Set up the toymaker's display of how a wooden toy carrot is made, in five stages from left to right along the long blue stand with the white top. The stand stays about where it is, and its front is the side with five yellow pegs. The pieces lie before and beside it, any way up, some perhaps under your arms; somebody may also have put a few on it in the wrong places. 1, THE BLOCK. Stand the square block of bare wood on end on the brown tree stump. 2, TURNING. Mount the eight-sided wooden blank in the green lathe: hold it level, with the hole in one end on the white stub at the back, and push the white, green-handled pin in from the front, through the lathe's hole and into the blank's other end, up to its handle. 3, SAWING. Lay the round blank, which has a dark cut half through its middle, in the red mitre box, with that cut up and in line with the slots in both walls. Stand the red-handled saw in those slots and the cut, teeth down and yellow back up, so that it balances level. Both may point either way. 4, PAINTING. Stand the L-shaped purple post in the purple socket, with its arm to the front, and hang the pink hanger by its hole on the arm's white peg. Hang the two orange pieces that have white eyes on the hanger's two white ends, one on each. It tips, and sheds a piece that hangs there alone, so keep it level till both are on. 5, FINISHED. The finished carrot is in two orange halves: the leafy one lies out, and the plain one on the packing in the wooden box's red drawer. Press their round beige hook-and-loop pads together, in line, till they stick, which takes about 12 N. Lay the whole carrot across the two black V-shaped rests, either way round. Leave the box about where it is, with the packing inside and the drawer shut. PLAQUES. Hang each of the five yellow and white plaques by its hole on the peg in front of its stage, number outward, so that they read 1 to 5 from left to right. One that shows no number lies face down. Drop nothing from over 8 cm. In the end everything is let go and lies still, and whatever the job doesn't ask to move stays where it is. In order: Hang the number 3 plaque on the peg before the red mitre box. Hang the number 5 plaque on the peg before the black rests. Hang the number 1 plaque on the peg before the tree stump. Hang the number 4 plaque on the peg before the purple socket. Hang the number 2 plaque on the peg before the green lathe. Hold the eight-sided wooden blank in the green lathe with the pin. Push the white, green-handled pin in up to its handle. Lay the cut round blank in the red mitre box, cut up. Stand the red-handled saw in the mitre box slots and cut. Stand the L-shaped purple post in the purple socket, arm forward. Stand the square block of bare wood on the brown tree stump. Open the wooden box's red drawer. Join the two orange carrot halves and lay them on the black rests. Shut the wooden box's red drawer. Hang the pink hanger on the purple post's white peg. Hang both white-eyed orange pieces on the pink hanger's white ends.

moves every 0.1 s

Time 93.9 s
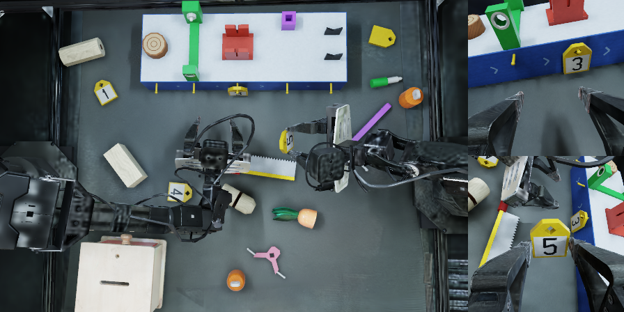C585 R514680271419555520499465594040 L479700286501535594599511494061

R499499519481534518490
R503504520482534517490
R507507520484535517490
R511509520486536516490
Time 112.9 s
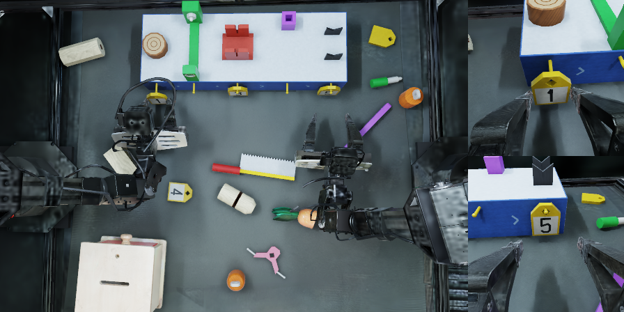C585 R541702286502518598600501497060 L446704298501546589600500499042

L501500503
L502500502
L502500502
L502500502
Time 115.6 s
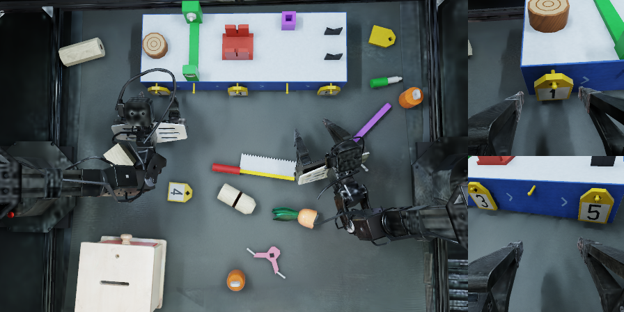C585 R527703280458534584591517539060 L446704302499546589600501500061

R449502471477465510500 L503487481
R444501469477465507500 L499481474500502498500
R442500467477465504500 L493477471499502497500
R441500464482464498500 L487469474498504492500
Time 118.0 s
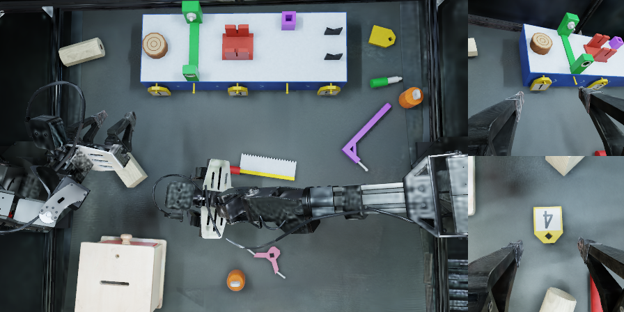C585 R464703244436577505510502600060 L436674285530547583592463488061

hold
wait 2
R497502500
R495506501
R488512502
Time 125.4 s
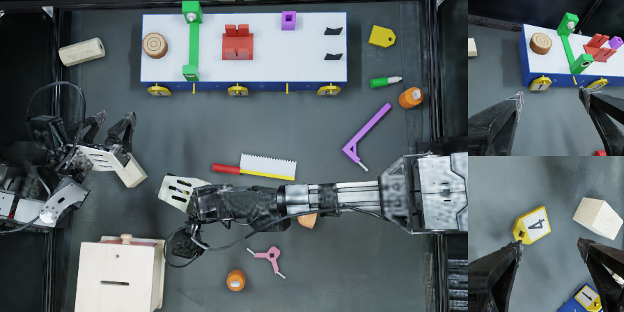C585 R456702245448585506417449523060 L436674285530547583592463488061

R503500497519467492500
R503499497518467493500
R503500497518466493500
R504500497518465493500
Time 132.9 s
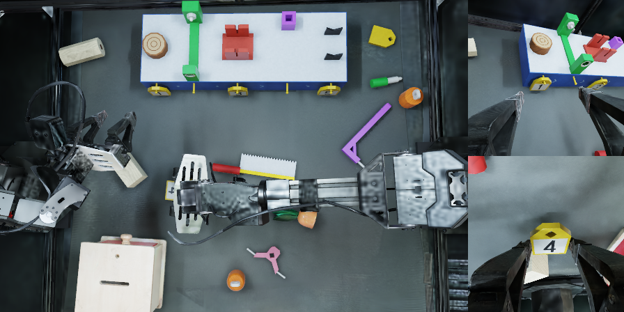C585 R457706244462592505491501400041 L436674285530547583592463488061

R498497499
hold
hold
hold
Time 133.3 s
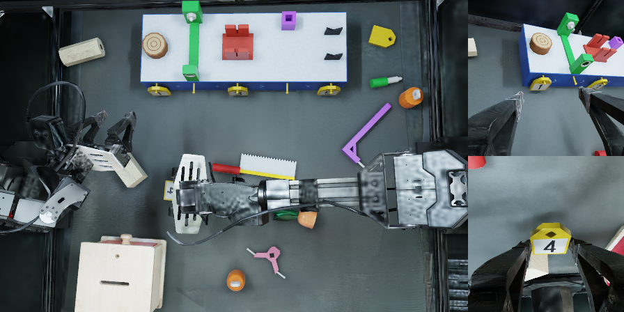C585 R456705244461592505491501400041 L436674285530547583592463488061

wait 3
R504499501497503500490
R508497502495506501490
R513497507489514503490
R516499511483521504490
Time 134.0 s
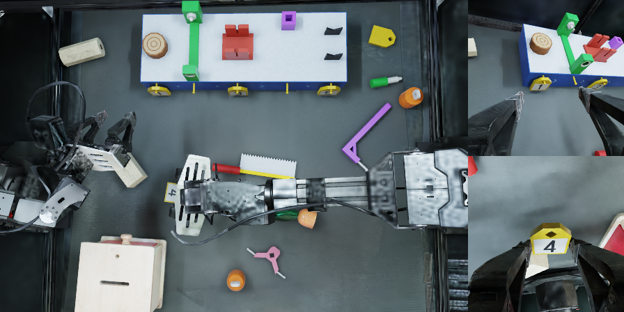C585 R458703243458591500482492402041 L436674285530547583592463488061

R520501516479528505490
R521500519477532506490
R523502518476534506490
R523504517476534506490
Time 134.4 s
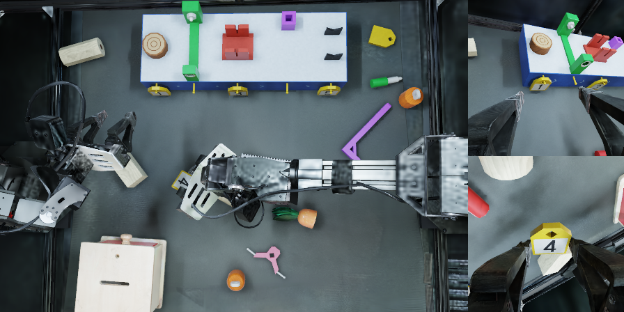C585 R463700248449586493450464421041 L436674285530547583592463488061

R523505516476535506490
R524505516477535506490
R523506516477535506490
R524506517477535506490
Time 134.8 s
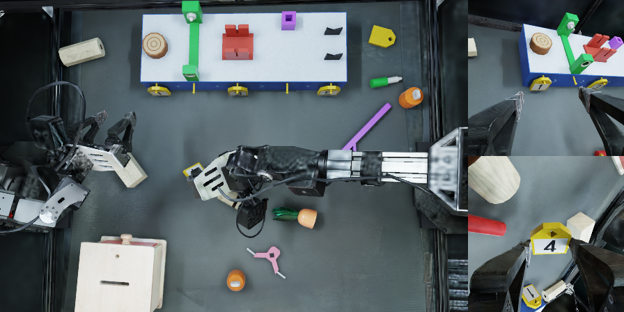C585 R469698253438578493430441461041 L436674285530547583592463488061

R524508517477536506490
R525508518478536506490
R525508518478536507490
R525508520479537507490
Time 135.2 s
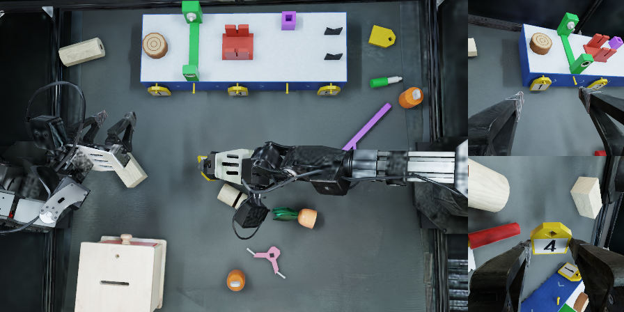C585 R475696258429570500430429509041 L436674285530547583592463488061

R526510520478537507490
R527511520479537507490
R527511518480537508490
R527512517481537508490
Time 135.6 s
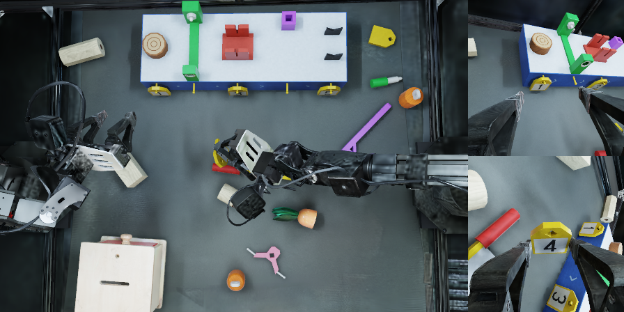C585 R482695266424563516453430554041 L436674285530547583592463488061

R528513516482536509490
R529514518482537510490
R531518518484537509490
R532521518485536509490
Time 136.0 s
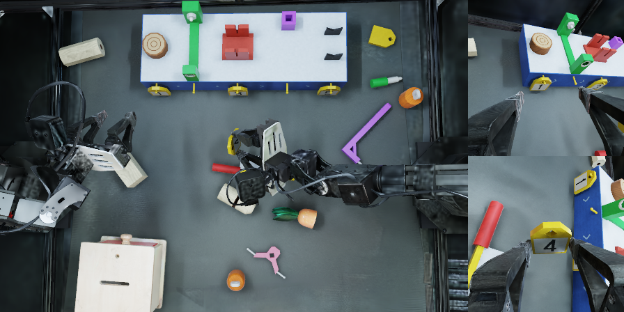C585 R489696272426557536494442581041 L436674285530547583592463488061

R532520518487537510490
R533519519488537510490
R530518519489537511490
R527516520490538513490
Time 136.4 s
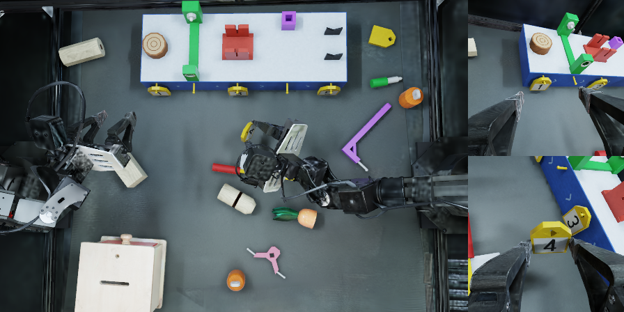C585 R498697278437552557541460582040 L436674285530547583592463488061

R527517520493538513490
R527517519495538513490
R529517518497537513490
R530517518499538513490
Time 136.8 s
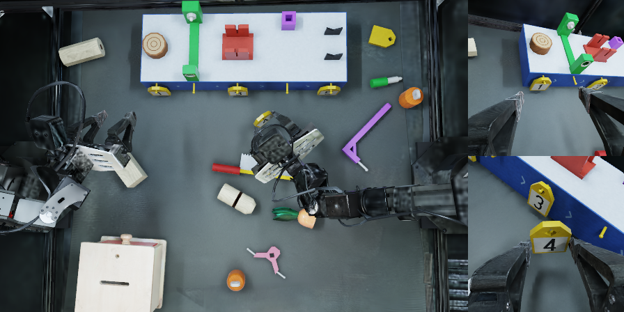C585 R506699284458547578580480556040 L436674285530547583592463488061

R529517518500538513490
R528516517501538513490
R526516516503534511490
R526516517504530509490
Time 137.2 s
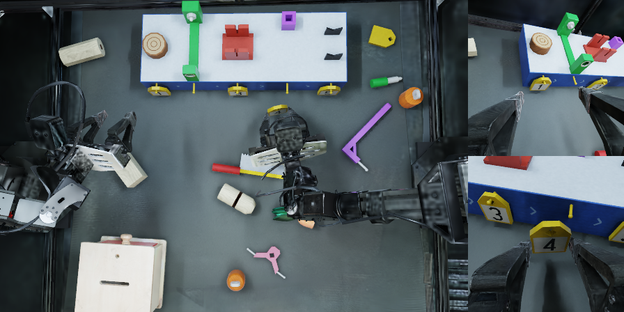C585 R513701289485543589599498517040 L436674285530547583592463488061

R521514519504522505490
R515512519503515502490
R511510514502508498490
R510510510501504496490
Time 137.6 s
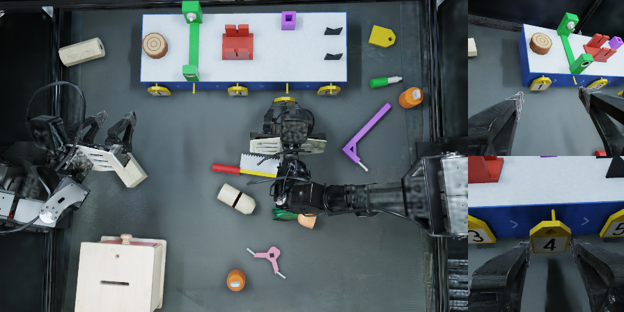C585 R517702293498541591600505500040 L436674285530547583592463488061

R508510507501501496490
R507510505501501496490
R507510504501500496490
R507509504502501496490
R507509504502501496490
R508510504501500495490
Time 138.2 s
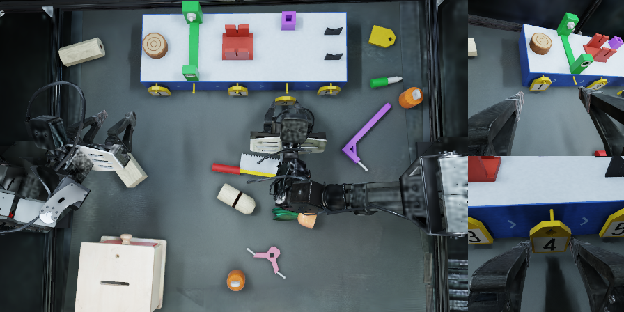C585 R517703294498541591600504500040 L436674285530547583592463488061

R506507504501500497490
R505505502
R504504501
R502501500
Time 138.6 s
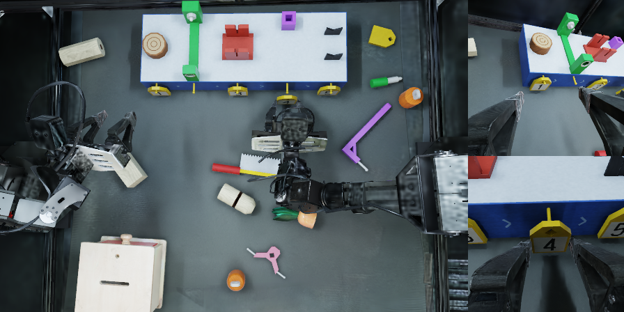C585 R518704294499540592600502500040 L436674285530547583592463488061

R502501501
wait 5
R499501501
hold
R500501502
hold
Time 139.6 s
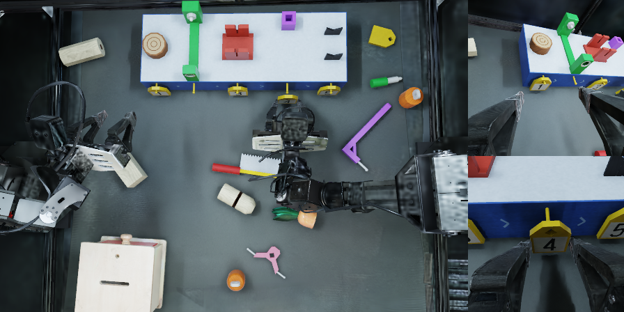C585 R518705295500540592600501500040 L436674285530547583592463488061

hold
hold
R498500500
R498501499
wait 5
R498499501
R497499501499499501490
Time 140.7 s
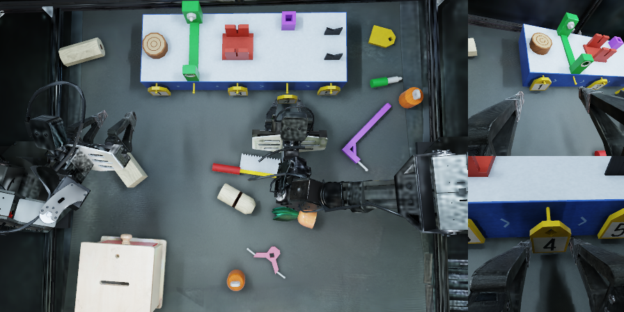C585 R518705295499540592600501500040 L436674285530547583592463488061

R498499502
R499499503
R499498503
R499498503
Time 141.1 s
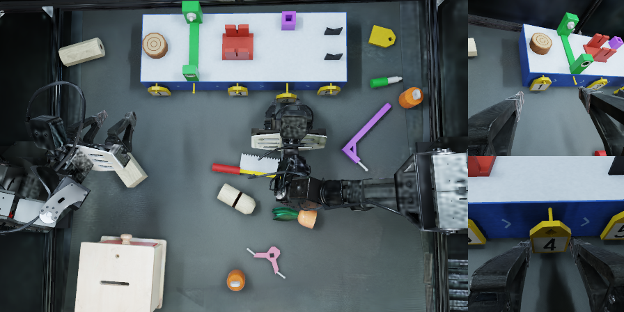C585 R518706296499541591600501501040 L436674285530547583592463488061

R499498503
R500497503
R500497503
R500497504
R500497505
R500498506
R500497509
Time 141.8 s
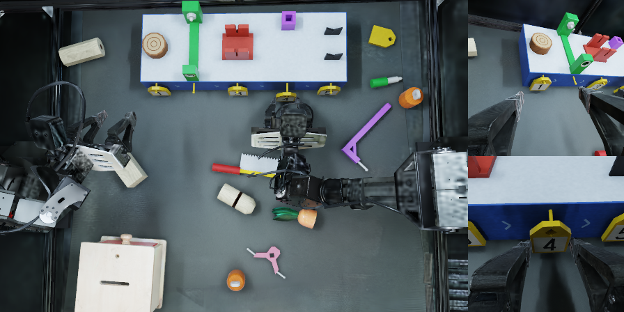C585 R517705296499541591600502501040 L436674285530547583592463488061

R500497510
R501498510
R502499509
R502499509
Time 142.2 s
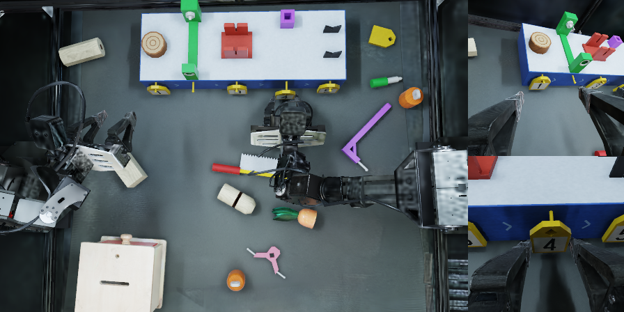C585 R517705297498540592600502501040 L436674285530547583592463488061

R502499508
R502499507
R503499506
R502500506
R503500506
R503499506
R503499506
R503500506
R503500506
R503499506
R503500506
R502500506
R503499506
R502499505
R503500503
R502499498
R503499495
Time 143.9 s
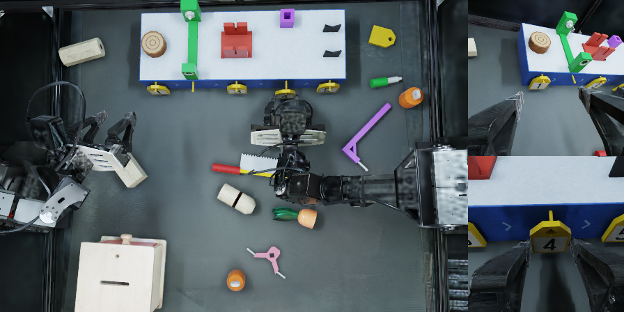C585 R517705298498540591600502501040 L436674285530547583592463488061

R502499493
R501498493
R500497494
R500497496
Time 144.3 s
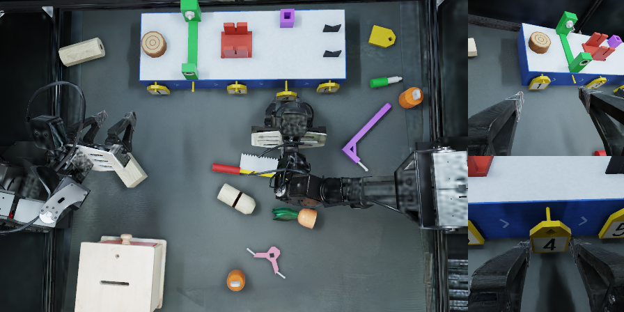C585 R518706297499541591600502500040 L436674285530547583592463488061

R500497497
R499497497
R500498498
R500497499
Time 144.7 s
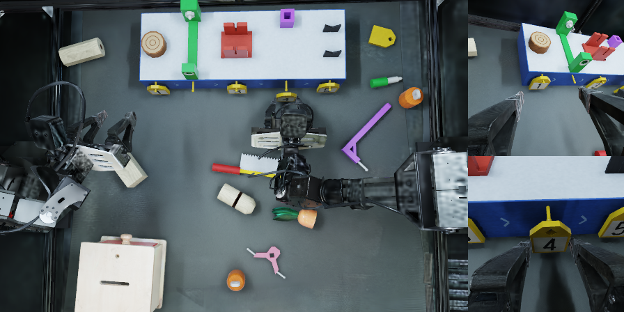C585 R518705296499541591600502500040 L436674285530547583592463488061

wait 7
R500501500
R501502501
R501501502
R500501503
R501501504
R500501505
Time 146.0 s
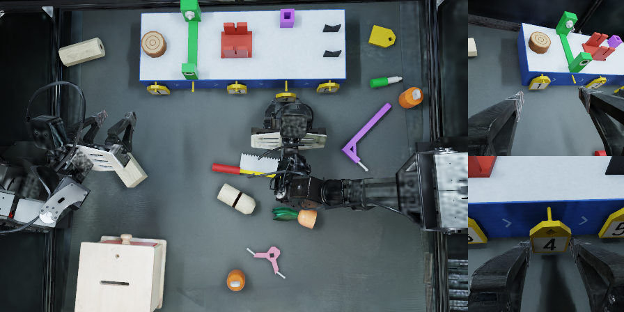C585 R517705296498541591600502501040 L436674285530547583592463488061

R501501506
R501501506
R501502507
R501501506
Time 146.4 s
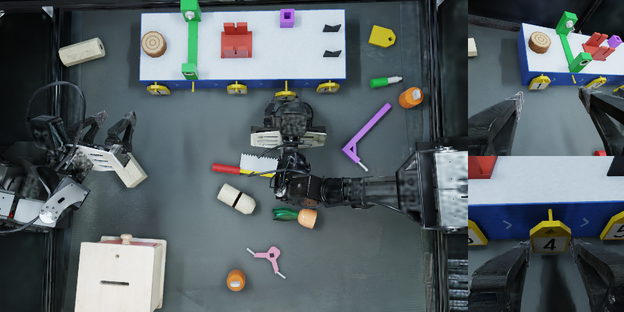C585 R517705297498541591600502501040 L436674285530547583592463488061

R501502507
R501501507
R501501508
R501501508499501499490
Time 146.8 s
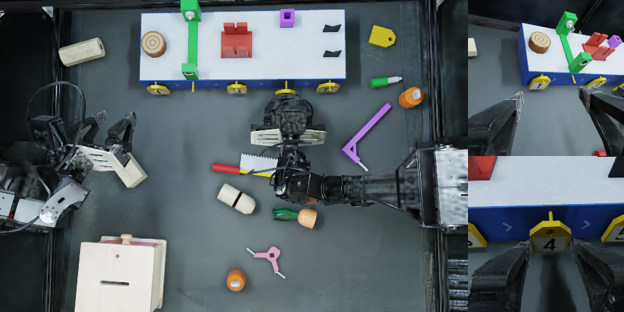C585 R517705298498541591600502501040 L436674285530547583592463488061

R502501509
R502501510
R500501508
R499501505
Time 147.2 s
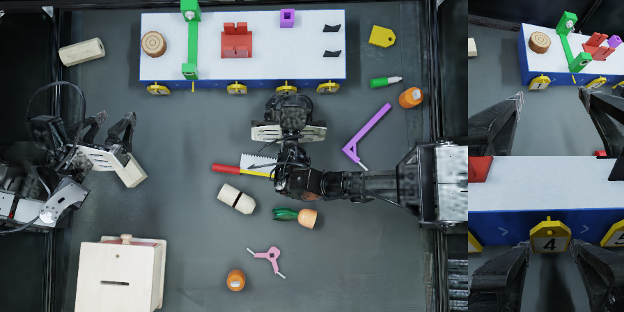C585 R518705300499541591600501500040 L436674285530547583592463488061

R499501504
R499501504
R499501504
R499500503
hold
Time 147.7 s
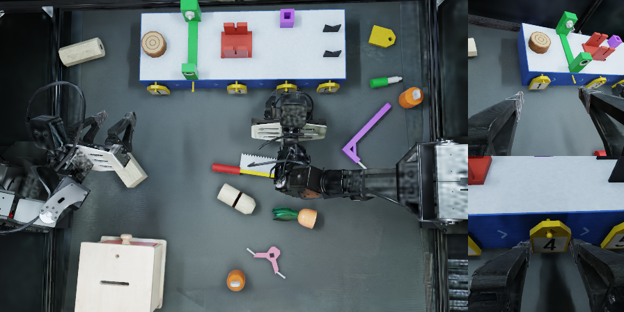C585 R518705301500541591600501500040 L436674285530547583592463488061

hold
hold
hold
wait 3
R501501500500500500521
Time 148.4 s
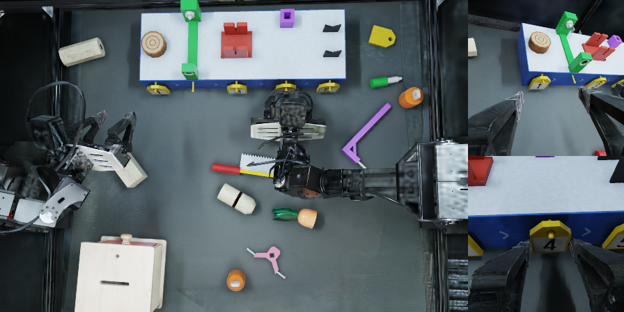C585 R517705301499541591600501500043 L436674285530547583592463488061

R501501500500500500521
R500501500500500500515
hold
hold
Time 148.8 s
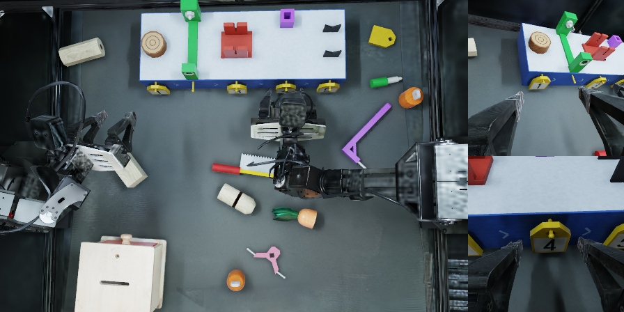C585 R517705301499541591600501500060 L436674285530547583592463488061

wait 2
R501499498
R500498496
R500494489
R500491481
R497483478499498501500
R495475479498496503500
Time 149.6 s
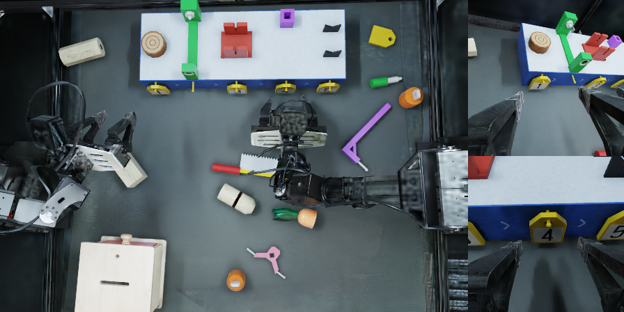C585 R517703296499542591600501501060 L436674285530547583592463488061

R495465500497492507500
R496461517495488508500
R502456539495482508500
R508454553496478508500
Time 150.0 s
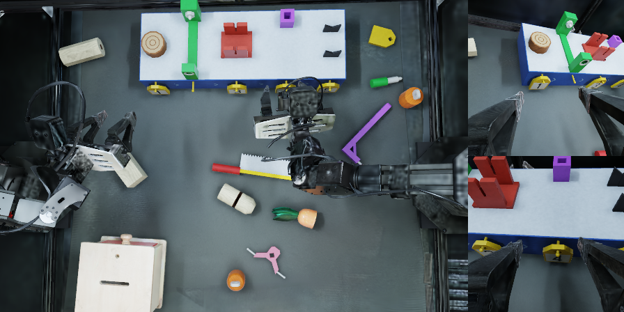C585 R515692300484546587599509514060 L436674285530547583592463488061

R514457556498475505500
R519462553500474501500
R525471544502474495500
R529479538503474492500
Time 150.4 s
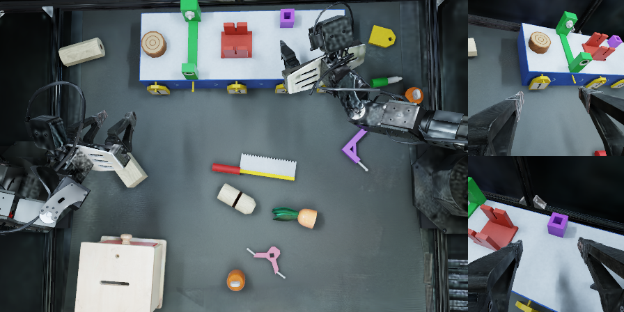C585 R522678322456547576589511545060 L436674285530547583592463488061

R536489532502474488500
R541498527501475484500
R549509521499476480500
R553517515496476478500
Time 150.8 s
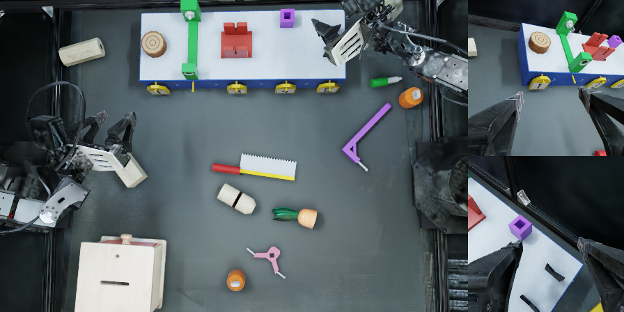C585 R536677333445556562572494570060 L436674285530547583592463488061

R559527507491477476500
R563531503488478474500
R564533500485479475500
R564537497482481477500
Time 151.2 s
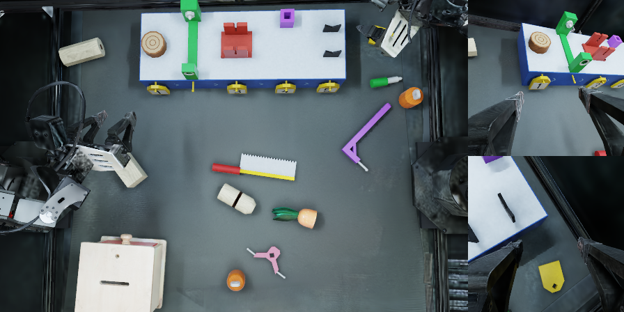C585 R558689335453580538547486587060 L436674285530547583592463488061

R557537492480484481500
R551535490479487484500
R536527491484491489500
R524518493488495494500
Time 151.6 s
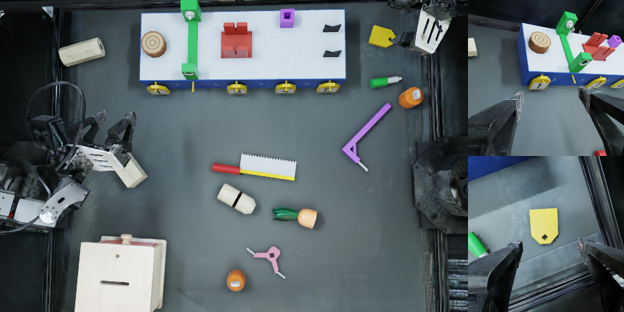C585 R575700332466593514532498595060 L436674285530547583592463488061

R510509497494497498500
R502503499497499500500
R498500501
R497499501
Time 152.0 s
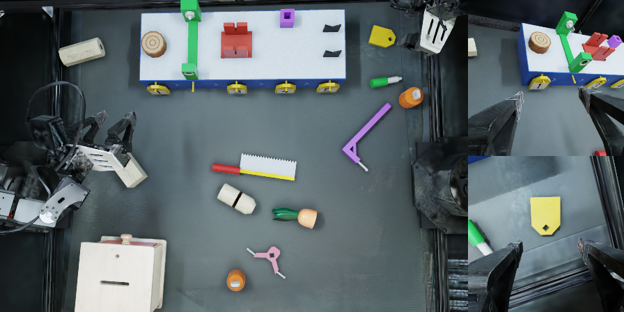C585 R578702331468594510531501595060 L436674285530547583592463488061

R496499502
R497499502
R497500501
R498499500
R498499500
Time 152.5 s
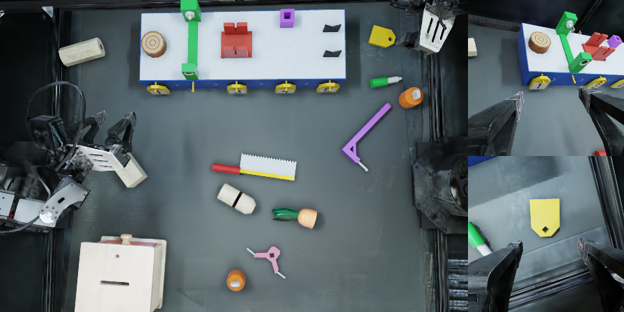C585 R577702332467594510531501595060 L436674285530547583592463488061

hold
hold
R499505496
R498510493498499500500
R496517493
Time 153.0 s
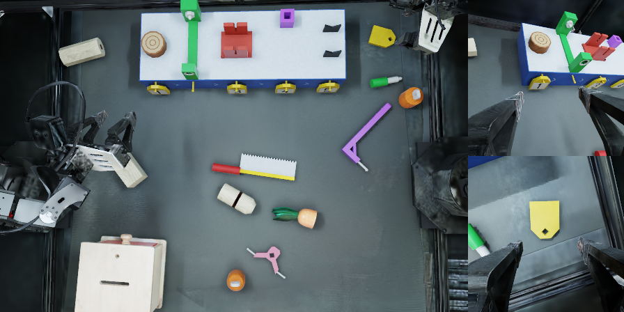C585 R577703332467594510531501595060 L436674285530547583592463488061

R493523493
R492526494
R492527495
R493524496
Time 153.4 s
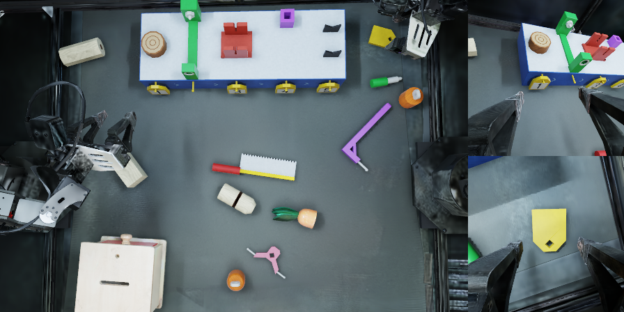C585 R574710332466594509530502595060 L436674285530547583592463488061

R495521496
R497516495
R500511494
R500505497
